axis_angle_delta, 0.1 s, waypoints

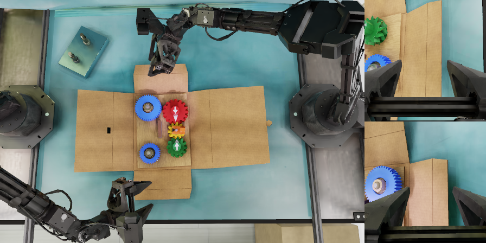R 154 60 68, -31 57 -76, 93 3 -36, 60. L -237 66 67, 30 -65 -70, -93 -5 -36, 63. Camera -160 -29 823, 18 0 -98, 0 -100 0

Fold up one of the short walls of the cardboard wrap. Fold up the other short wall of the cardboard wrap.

right position: -1.2 -0.2 -3.2; rotation: -0.91 0.41 0.01 1.6; gripper: 6.1
left position: 0.9 0.4 -2.9; rotation: 0.89 -0.43 -0.19 2.0; gripper: 6.4
